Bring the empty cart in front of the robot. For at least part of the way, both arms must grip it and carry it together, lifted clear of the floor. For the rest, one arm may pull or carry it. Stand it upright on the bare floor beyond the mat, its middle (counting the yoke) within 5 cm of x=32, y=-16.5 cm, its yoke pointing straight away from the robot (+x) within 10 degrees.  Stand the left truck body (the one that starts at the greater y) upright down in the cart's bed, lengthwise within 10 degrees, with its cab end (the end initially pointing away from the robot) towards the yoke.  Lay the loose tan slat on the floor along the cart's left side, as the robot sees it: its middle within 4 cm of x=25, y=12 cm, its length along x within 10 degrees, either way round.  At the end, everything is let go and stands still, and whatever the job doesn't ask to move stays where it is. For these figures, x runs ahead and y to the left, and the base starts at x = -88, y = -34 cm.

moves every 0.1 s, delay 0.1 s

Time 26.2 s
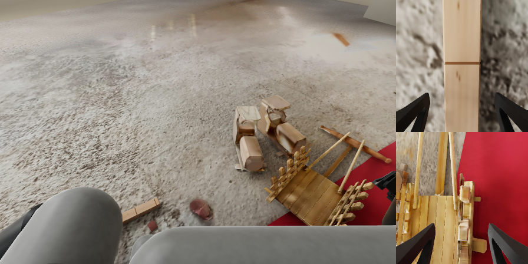C546 R652650330514582556562537431057e580606260 L416692313529594515547500412068e418583242

R499502500e500502500 L499503498e500502500
Re500501500 L499502498e500502499
Re500501500 L499502498e500501500
L499502498
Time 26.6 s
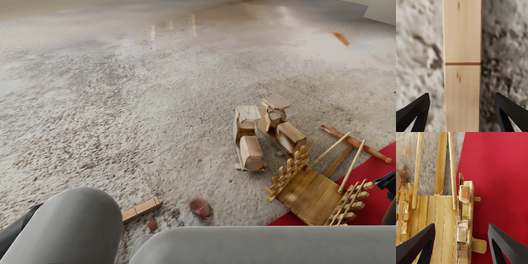C546 R652650330513582556562537431057e580607260 L416692313529595515547500412068e418583242

hold
hold
hold
L500501500500500500460
L500501501500500500460
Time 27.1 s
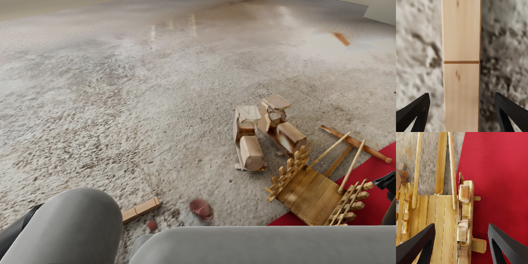C546 R652650330513582556562537431057e580607260 L416692313529595515547500412055e417583242

L500501501500500500460
L500501501500500500466
L501501501500500500467
L501501500500500500467
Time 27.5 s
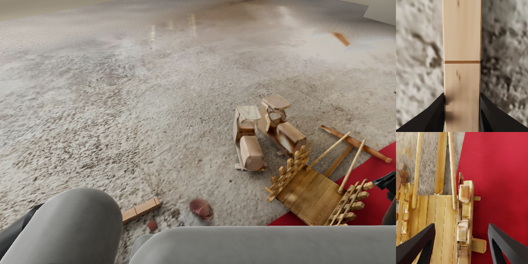C546 R652650330513582556562537431057e580607260 L416692313529595515547500412034e417582242

L500501500500500500467
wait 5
L500489500
L500477500
L492469500500493501490
L483470497500485502490
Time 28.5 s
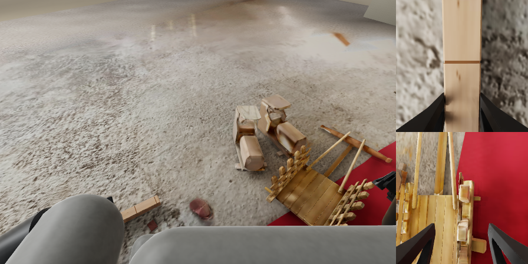C546 R652650330513582556562537431057e580607260 L416686313529594516550499413034e414578241

L482483493499482501490
L487499485497483500490
L489506483497481499490e503505485
L489505487499480499490
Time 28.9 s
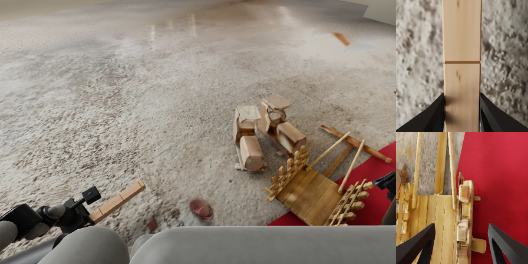C546 R652650330513582556562537431057e580607260 L408679311522595522573499432034e411571238

L487500496501480500490
L486499499501480500490
L487499498501480500490
L486499498501480500490e515522482
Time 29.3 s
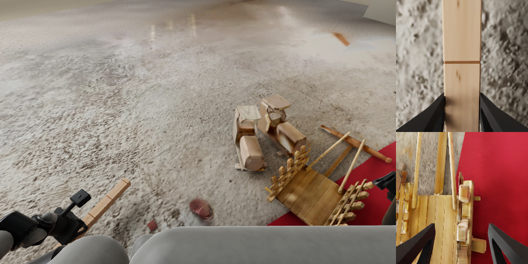C546 R652650330513582556562537431057e580607260 L402680308514595527589499455034e414575232

L484497501502480500490e516524484
L486497502503479499490
L484496503502479500490
L480495503502479501490
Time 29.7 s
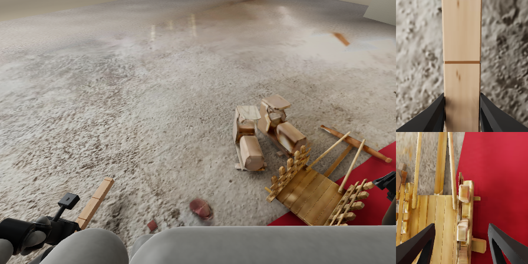C546 R652650330513582556562537431057e580607260 L397680306506595530598499482034e419582227

L478495502502479501490
L477497498502479501490e517521498
L477498497502479500490e518522500
L475498496502479500490
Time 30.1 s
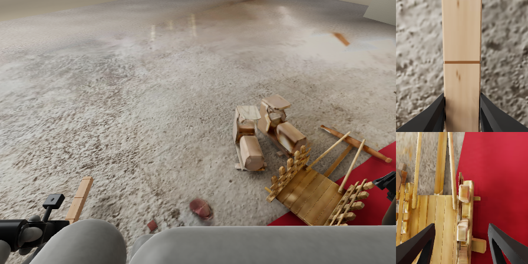C546 R652650330513582556562537431057e580607260 L389679304497595531599500510034e424588226

L471498494501478501490
L471497494501479501490
L468498491502479501490
L464499488502479500490
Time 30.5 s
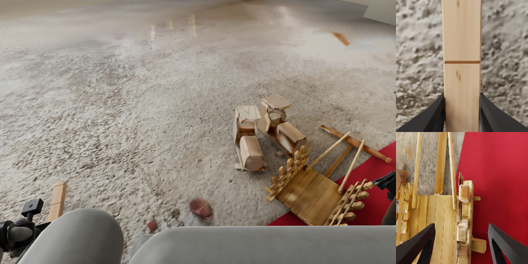C546 R652650330513582556562537431057e580607260 L378679300487595529592501539034e428593229

L461501484501478500490
L460501484501479500490
L468509490502483501490
L475517493502487501490
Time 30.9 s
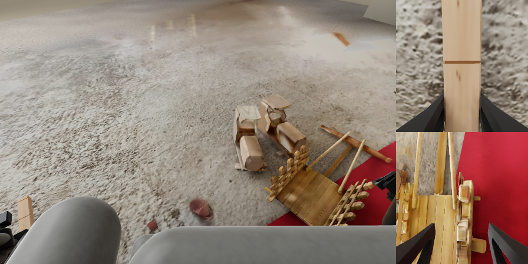C546 R652650330513582556562537431057e580607260 L363681291480595524578501563034e429596235

L487522500501494501490
L494522502
L497515507
L498509508
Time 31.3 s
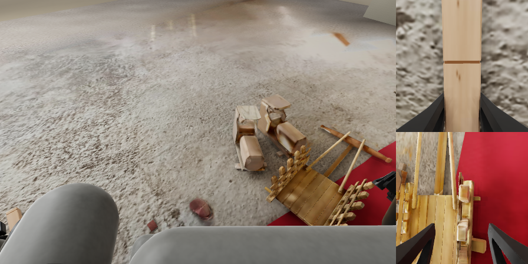C546 R652650330513582556562537431057e580607260 L361690289478595521574502567034e429596241

L498503508
L498500507
L499500506
L499500505
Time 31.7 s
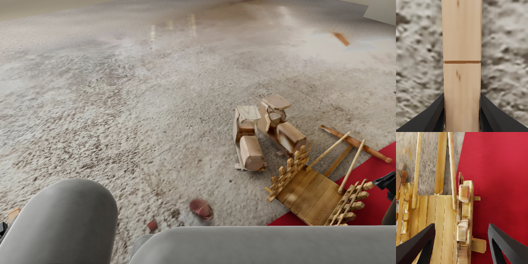C546 R652650330513582556562537431057e580607260 L360691290477595522574502568034e429596243

L499499505
L500499505
L500500504
L500500502
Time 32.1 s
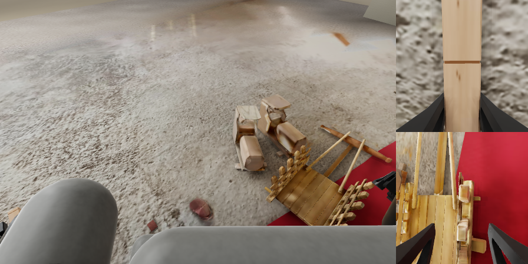C546 R652650330513582556562537431057e580607260 L360691290477595523574502567034e429596244

L500500502
hold
hold
L500501499500499500522
L500501499500499500522
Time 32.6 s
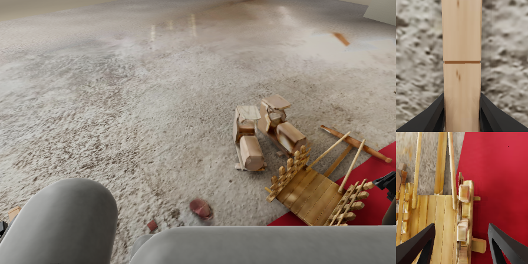C546 R652650330513582556562537431057e580607260 L360691290478595523574501567034e429596244

L500501499500499500520
hold
hold
hold
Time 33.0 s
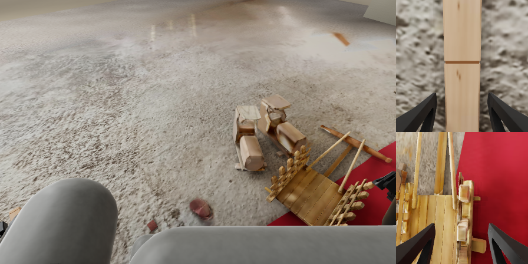C546 R652650330513582556562537431057e580607260 L360691290477595523574501568053e429596243

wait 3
L500489500
L500477500
L507464511499504500500
L517460517497508500500
L528469538498513500500
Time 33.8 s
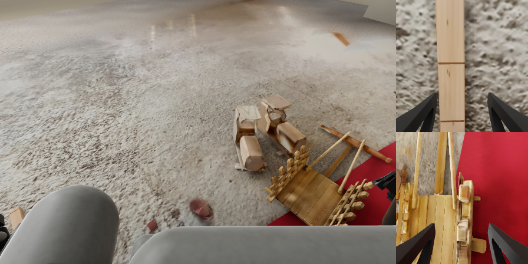C546 R652650330513582556562537431057e580607260 L363680295480595525575499566053e429596239

L533481550498516500500
L540491556497517499500
L537487560498517500500
L533483561499517502500
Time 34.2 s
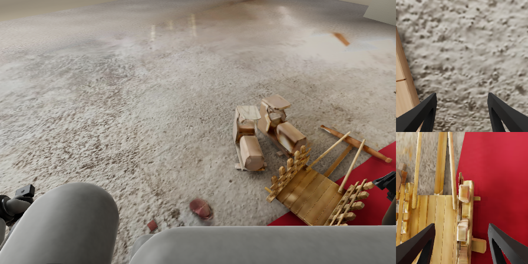C546 R652650330513582556562537431057e580607260 L380673317489596526589498546053e428594244

L534483561499518502500
L538484558500518501500
L540483555500517500500
L544483551501517499500
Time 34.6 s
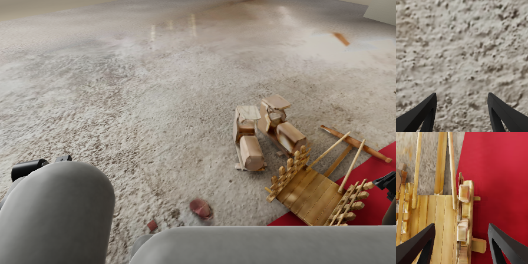C546 R652650330513582556562537431057e580607260 L396668339494596527597500522053e426590258

L549484550501517498500
L553485545501517498500
L557486542502518497500
L559486538503518497500
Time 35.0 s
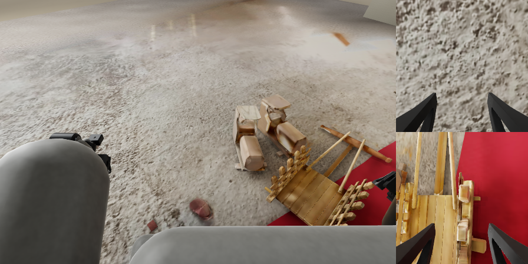C546 R652650330513582556562537431057e580607260 L417662357503596528600498497053e427586270

L560485536503517497500
L563485533504517496500
L565485531504517496500
L565486527504517496500
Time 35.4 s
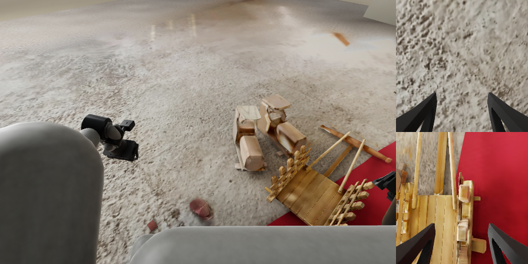C546 R652650330513582556562537431057e580607260 L442657370514594530596495474053e431583279

L567487526504517495500
L567488520504516495500
L569489515503516495500
L572490507502515494500
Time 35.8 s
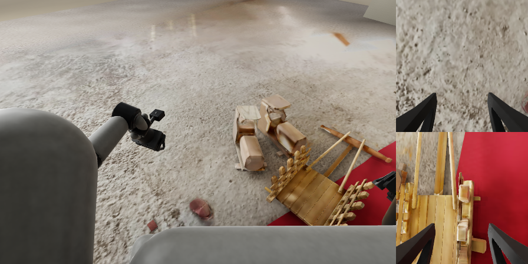C546 R652650330513582556562537431057e580607260 L469652378527591531587491452053e438582287

L572491502501514494500
L571493494501513494500
L573494488501513493500
L570497481500511493500
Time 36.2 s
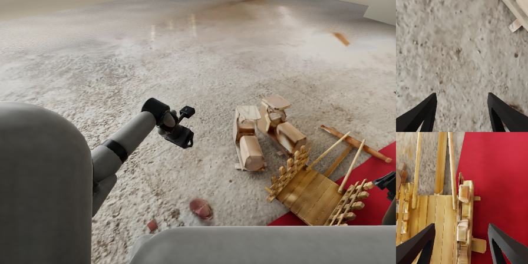C546 R652650330513582556562537431057e580607260 L496649377539588526577485438053e446583292

L571497477499511492500
L570501471499509492500
L567505468499507493500
L564509466498504493500
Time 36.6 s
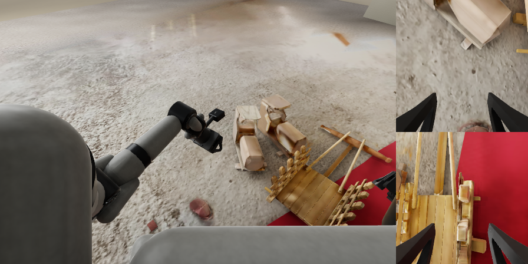C546 R652650330513582556562537431057e580607260 L524647368552583521566477428053e455588291

L562511465498503493500
L557512465498501493500
L553513465499500493500
L547514468499498494500
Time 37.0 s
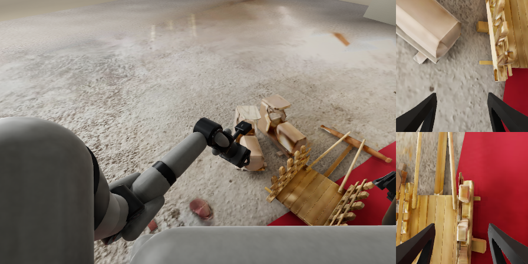C546 R652650330513582556562537431057e580607260 L547651355560578518562469428053e465596286

L544515468499497494500
L533513474499497495500
L523513479498497497500
L509510489
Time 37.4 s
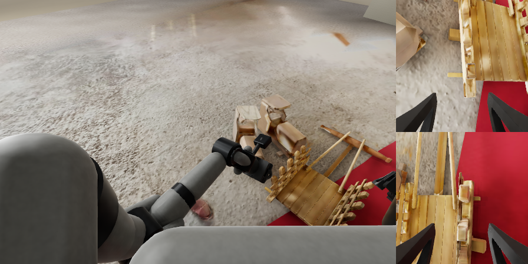C546 R652650330513582556562537431057e580607260 L561654345565574519561463430053e472602280

L503506496
L499505499
L499505499
L499505499
L499505499
L499504499
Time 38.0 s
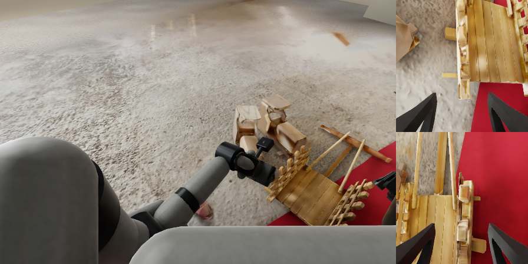C546 R652650330513582556562537431057e580607260 L562655344565574519562463431053e474603279

L500503499
L500502499
L500502499
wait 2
R501508504 L505506501
R502514509 L509511502
R503525516 L517518503
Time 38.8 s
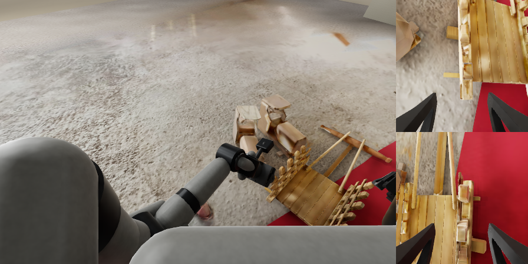C546 R651653331512582556561538431057e581606261 L563658344564575520563464431053e476603279

R507528521 L523521505
R508528522 L525521504
R507525522 L525516504
R507517517 L519509506
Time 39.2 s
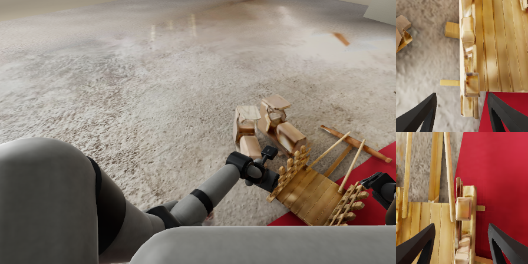C546 R653665339512582556561538431057e583604266 L571669345563575520564465432053e483601281

R506511513 L515506505
R505504507 L507501506
R502501504 L504498503
R501500502 L502497502
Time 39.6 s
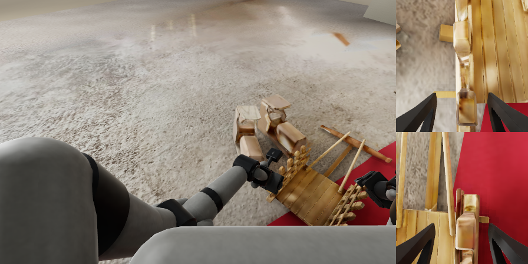C546 R654668342512582556561538431057e585601269 L574671346563575520563464431053e488600283

R502500502 L502497503
R502500501 L501497503
L501498502
L500499502
hold
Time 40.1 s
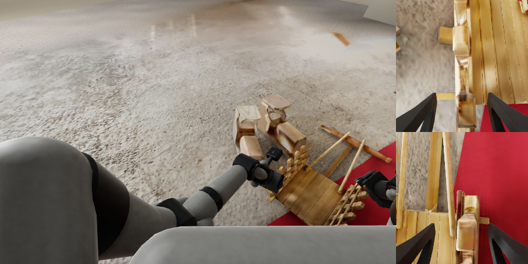C546 R654668342513582556562538431057e586601269 L575670346564574519563464431053e488599284

hold
hold
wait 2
R500501500500501500460 L500501500501500500460
R500501500500501500460 L500501500501500500460
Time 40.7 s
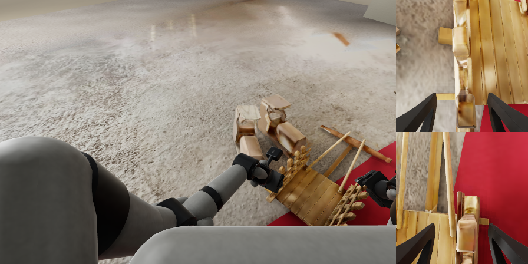C546 R654668342513582556562538431044e586601269 L575670346564574519562463431040e488599284

R500501500500501500460 L500501499500501500460
R500501501500500500476 L500501499500500500481
R499501501500500500480 L500501500500500500482
R499501500500500500480 L501501500500500500482
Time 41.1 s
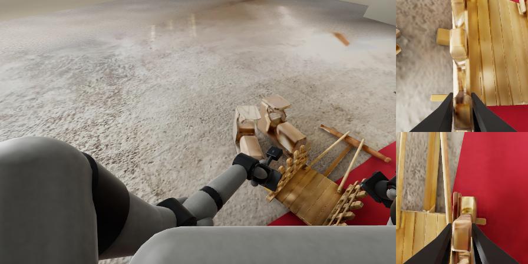C546 R654668342513582556562537431021e585602268 L575670347565574519562463431019e487600283

R500501501500500500480 L500501499500500500482
R500501500
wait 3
R499489499501500499490 L500492499501500499490
R498478498503500498490 L499484498503500497490
R499458496505500494490 L499471496505500495490
R499444496507500493490 L499462495506500494490
R497437496508500492490 L498459495507500493490
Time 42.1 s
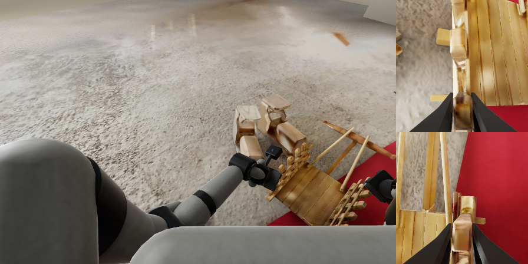C546 R653656339517579559563537432021e581605265 L573661345568569522560463429018e481603279

R496440496507500492490 L497461495506500493490
R494443495506500493490 L496463493506499494490
R495442495507500493490 L497462493506499494490
R490441500508499493490 L493462499506499494490
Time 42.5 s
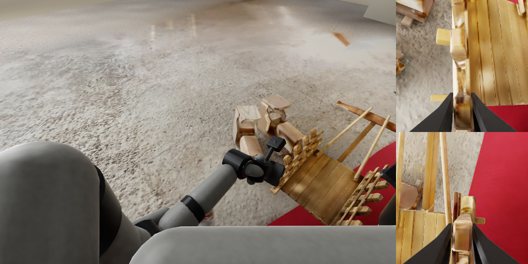C546 R651636337523573564566536434021e576608262 L572647343574562527557464426018e475605275

R484443505507499493490 L487464504506499494490
R474451517507498494490 L477469513505498495490
R468455527507498495490 L470472521505498496490
R462466534507497497490 L464478529505498497490
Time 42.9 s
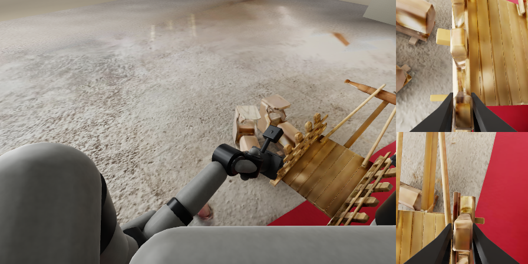C546 R642616340529566569570535437021e569608266 L564632346578553533556465425018e467605273

R461474536506497498490 L463482531504499498490
R461480536504498498490 L463486532503499499490
R462479537505498498490 L463486532504498499490
R464477536506498498490 L465486531504498499490
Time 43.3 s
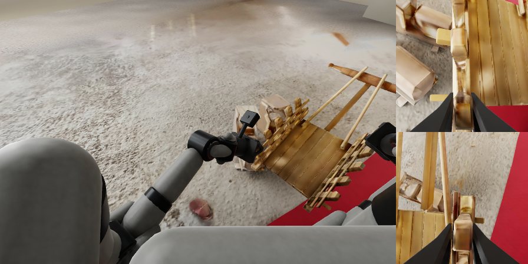C546 R627611353528564572572536440021e559607273 L549628358578551536557467425018e458603275

R467477534506498498490 L468486529504499498490
R475481526505499498490 L476488522503499499490
R483484519504499498490 L483490517
R493487509503500498490e489496509 L493495509
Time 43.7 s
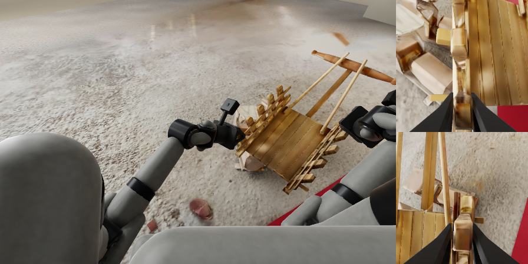C546 R616607363526561575573537443021e553606278 L538625366577550540559469425018e454600277

R498488506503500498490e492496508 L498496505
R500488504503500499490 L501496503
R500488503503500499490 L501496503
R500488504503499499490 L501496502
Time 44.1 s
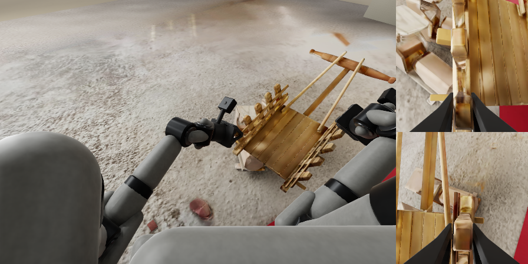C546 R615607363527561574573537443021e550605279 L537625367577550540559469425018e453600278

R500489503503499499490 L501497502
R500491503503500499490 L500498502
R500494502
R500496502
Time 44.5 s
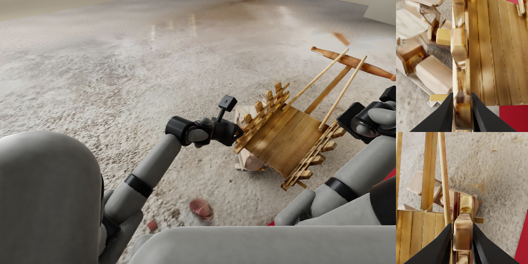C546 R615605364527560575573537443021e550605280 L538623368578549540558469425018e453599278

R500497502
R500497502
R500498502
R500498501
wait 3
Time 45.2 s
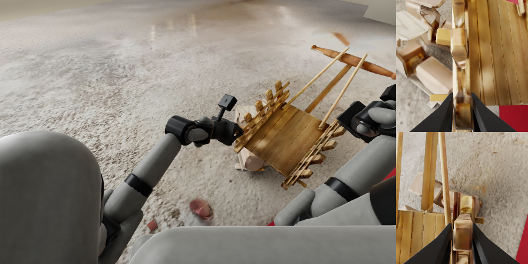C546 R615604364528559576574537444021e550605280 L538623368578548540558469425018e453599278

hold
B501498506
B502498511
B502497516
B502496518
B503496519
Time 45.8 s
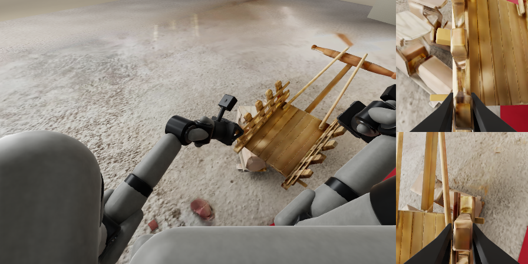C546 R615604364528559576574537444021e550605280 L538623368578548540558469425018e453599278

B503496519
B503496519
B502496519
B502496518
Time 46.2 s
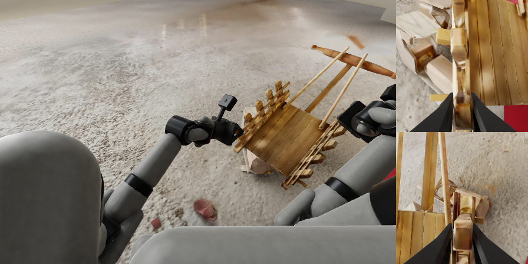C546 R615604364528559576574537444021e550605280 L538623368578548540558469425018e453599278

B502496518
B502496519
B502496519
B502496519
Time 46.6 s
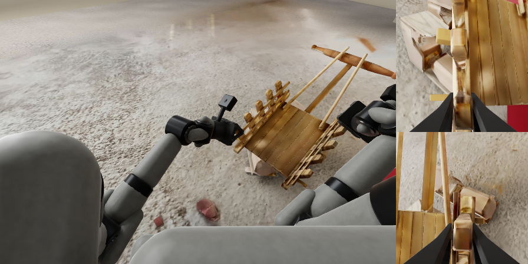C546 R615604364528559576574537444021e550605280 L538623368578548540558469425018e453599278

B502496519
B503495518
B503495518
B503495518
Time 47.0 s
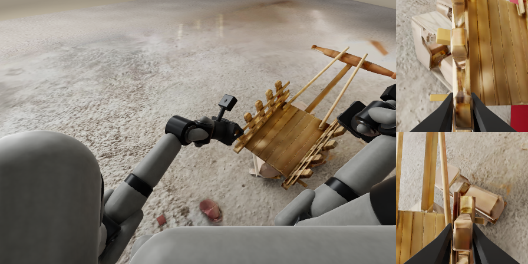C546 R615604364528559576574537444021e550605280 L538623368578548540558469425018e453599278

B502496519
B502496519
B502496519
B502496519
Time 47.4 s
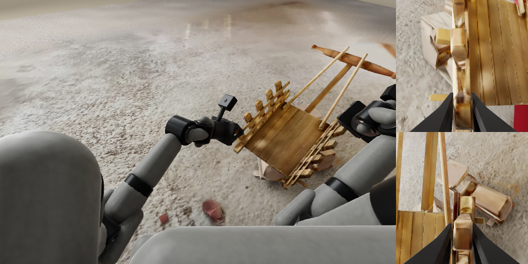C546 R615604364528559576574537444021e550605280 L538623368578548540558469425018e453599278

B502496518
B502496518
B502496518
B502496519
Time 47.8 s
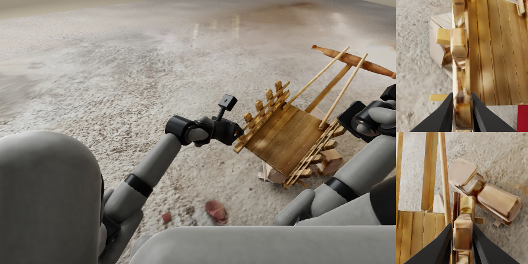C546 R615604364528559576574537444021e550605280 L538623368578548540558469425018e453599278

B502496519
B502496519
B502496519
B503496519
